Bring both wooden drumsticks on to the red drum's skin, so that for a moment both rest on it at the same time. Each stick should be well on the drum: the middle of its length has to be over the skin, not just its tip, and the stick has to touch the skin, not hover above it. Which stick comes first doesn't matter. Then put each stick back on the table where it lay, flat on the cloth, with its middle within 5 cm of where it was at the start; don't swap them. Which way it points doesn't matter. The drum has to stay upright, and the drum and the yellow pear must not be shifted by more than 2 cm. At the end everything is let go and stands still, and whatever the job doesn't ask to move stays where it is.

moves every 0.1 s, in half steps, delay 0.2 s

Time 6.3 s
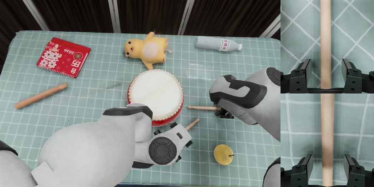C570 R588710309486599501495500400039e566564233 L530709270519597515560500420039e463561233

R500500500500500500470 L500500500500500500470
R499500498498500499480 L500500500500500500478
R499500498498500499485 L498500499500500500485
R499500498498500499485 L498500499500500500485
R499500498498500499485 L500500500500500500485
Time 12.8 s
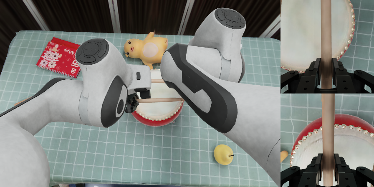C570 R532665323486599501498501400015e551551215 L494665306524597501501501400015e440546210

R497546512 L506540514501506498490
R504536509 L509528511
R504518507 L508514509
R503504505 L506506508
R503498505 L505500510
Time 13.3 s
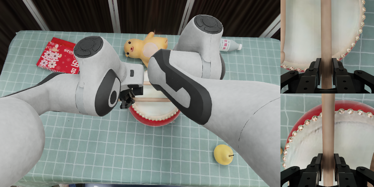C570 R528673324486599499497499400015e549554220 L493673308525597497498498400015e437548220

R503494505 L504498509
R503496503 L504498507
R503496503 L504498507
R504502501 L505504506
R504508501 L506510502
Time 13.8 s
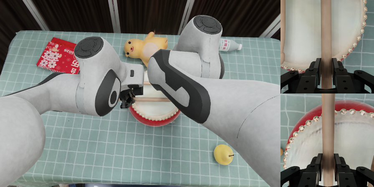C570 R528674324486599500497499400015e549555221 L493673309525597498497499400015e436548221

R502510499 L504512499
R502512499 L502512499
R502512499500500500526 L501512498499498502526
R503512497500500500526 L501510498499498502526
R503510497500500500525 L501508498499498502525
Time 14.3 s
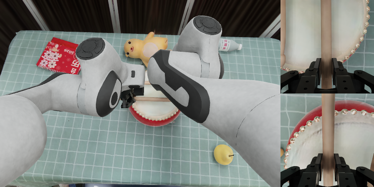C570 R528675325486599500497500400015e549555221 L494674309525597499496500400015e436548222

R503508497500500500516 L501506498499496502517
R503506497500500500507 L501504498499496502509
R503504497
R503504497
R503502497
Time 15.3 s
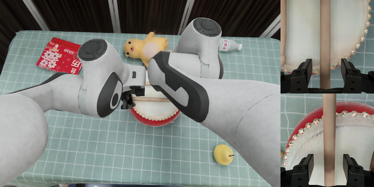C570 R528676325486599500496499400041e549555222 L494675309524597499497500400041e436549223

hold
hold
R502498499500500500460 L500500500500500500460
R501498498500500500460 L500500500500500500460
R501498498500500500463 L500500500500500500463
R500500500500500500472 L500500500500500500471
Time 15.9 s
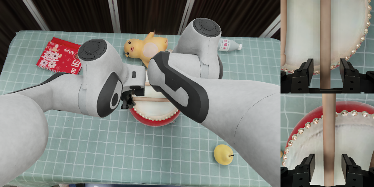C570 R528676324486599500497499400033e549555222 L494675309524597499497500400033e436549223

R500500500500500500482 L500500500500500500480
R500500500500500500485 L498500499500500500485
R500500500500500500485 L500500500500500500485
R500500500500500500485 L500500500500500500485
hold
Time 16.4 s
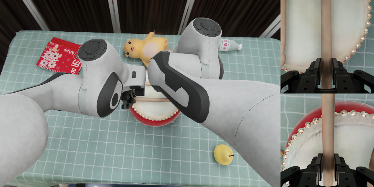C570 R528676324486599500497500400015e550555221 L494675309524597499497500400015e437548222

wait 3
R502482499 L501482498
R504462499 L501464496
R538442490 L518444474500494500490
R568426482 L535426452500488500490
R612434466 L562430414498480499490
R644448454 L577444385499472502490
R660472442 L581468363499466504490
R663488439 L577488356499462504490
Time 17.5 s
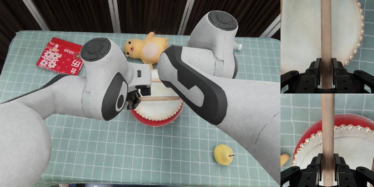C570 R541668324487599502496501400015e553552217 L502667304526597501505500400015e440547214

R657500437 L572508365501456504490
R651504439 L567522376503454503490
R641520445 L563546389503452503490
R633534449 L562566401503452503490
R606570458499498504490 L543578429503458503490
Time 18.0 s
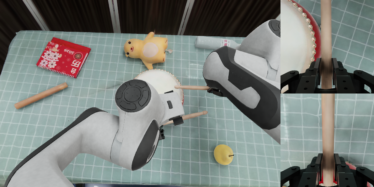C570 R573669315488599501495500400015e559550212 L520669279524597506529499404015e446545201

R563560476 L532574453500468500490
R545588488 L526568476495474494490
R518566501 L523568486492476491490
R507588506 L523582492492474491490
R501564511 L519578491491480495490
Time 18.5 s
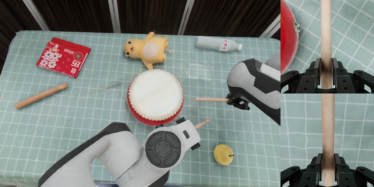C570 R589681307488599499496499400015e564552215 L527680269519597515548504412015e448547209

R499588510 L523594492492476498490
R497566512 L523570500494482498490
R495574511 L522570510496486499490
R492578512 L520570518498490499490
R492574512 L518566524500492500490
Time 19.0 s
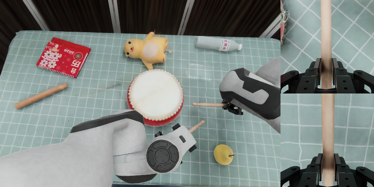C570 R589694307488599499496499400015e565557223 L529695265520597514557500418015e451553225

R494570513 L516562523
R496556513 L517548521
R498542516 L517534521
R499524518 L514518523
R501510519 L514506523
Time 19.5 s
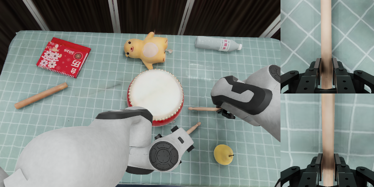C570 R588705306488599499496498400015e566561229 L530706265519597513560500420015e458558232

R501502519 L512498522
R501500519 L511494520
R501500519 L509494519
R499502516 L510494517
R500508515 L508500515
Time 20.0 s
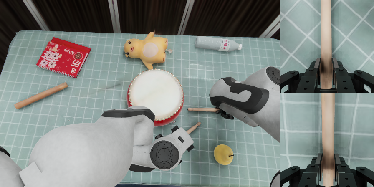C570 R588707307488599499496499400015e566562231 L531708266519597513560499420015e460560233

R500514508 L505506510
R499514504 L503510505
R499514502 L502512501
R499508502499502502526 L502508501500500500526
R499504502500502500526 L502506501500500500526
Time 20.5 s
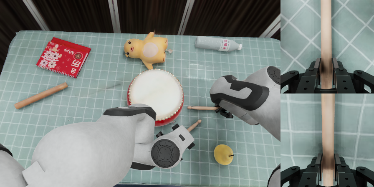C570 R588709308486599500496499400015e567563232 L531708268519597515560500420015e461560233

R501502502500500500526 L502502501500500500526
R499500502500500500516 L502500501500500500517
R499502502500500500507 L500500500500500500509
hold
hold
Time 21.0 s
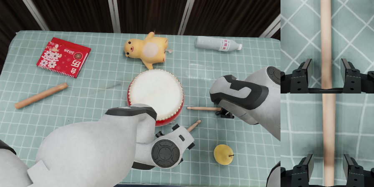C570 R588709309486599500496500400041e567564233 L532709268519597515560500420041e461561234

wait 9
R504474499 L495476496
R507450498 L491452493
R513406498 L481408486
R517366490 L466372482
R523334486498500499509 L447354481503502505509
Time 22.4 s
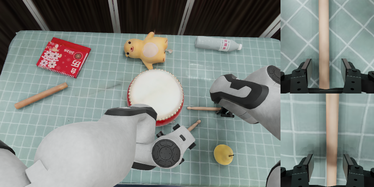C570 R588707310486599501496501400041e567562230 L534705268521597513561497421041e458558231

R518364480496502499509 L433380481505504510509
R515362475496502499506 L417380476507504512506
R515374471494502498535 L415390471506504514535
R517372471492502498535 L418382466504506514535e483462239
R514404473493502496531 L428404469504506514532e487474276
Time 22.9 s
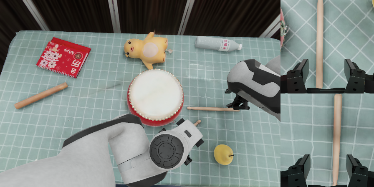C570 R592683312485599503497502400053e565554220 L533683266525596513562495422053e448548214

R509438476495502496522 L437428472507506512524e489486320
R505472474495504496513 L451456475507506510515
R503492474492504498500 L457486477504506509507
R504498472490504497500 L462506481500504508500
R505498474493502496500 L465512484498504508500
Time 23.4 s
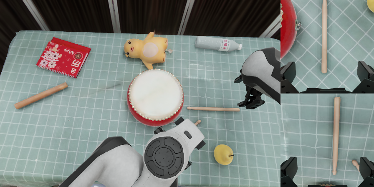C570 R593671312485599504497503400084e565551213 L529669265522596516562499421085e447544192

R506496479495502496500 L469512485496504505500
R502494484 L474508488498504506500
R499492489 L483502493
R495492494 L490498497
R494494498 L498496501
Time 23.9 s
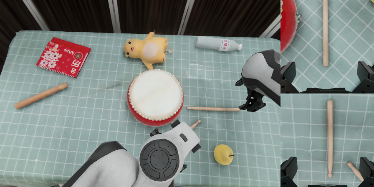C570 R594672309486599500496500400084e564550212 L525671263520597514560499420085e446544188

R496496501 L499498504
hold
hold
hold
L504502499
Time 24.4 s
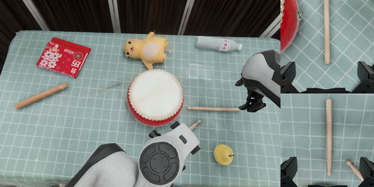C570 R593670308486599501496500400084e564550211 L524671263519597515560501420085e446545186

L504502499
L504502499
L504502499
L504502499
L504502499
L504502499
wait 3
L504498501
L504498501
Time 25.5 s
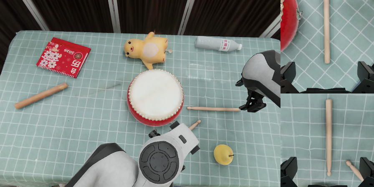C570 R593670308486599500496500400084e564550211 L524671263519597514560500420085e446545187

L503498503
hold
hold
hold
hold
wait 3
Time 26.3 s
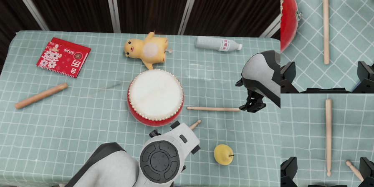C570 R593671308486599500496500400084e564550211 L524671263519597514560500420085e446545187

hold
hold
hold
hold
hold
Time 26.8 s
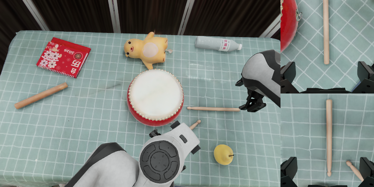C570 R593671308486599500496500400084e564550211 L524671263519597514560500420085e446545187

hold
hold
hold
hold
hold
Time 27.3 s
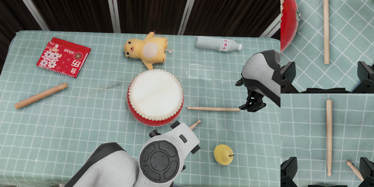C570 R594671309486599500496500400084e564550211 L524671263519597514560500420085e446545187

done
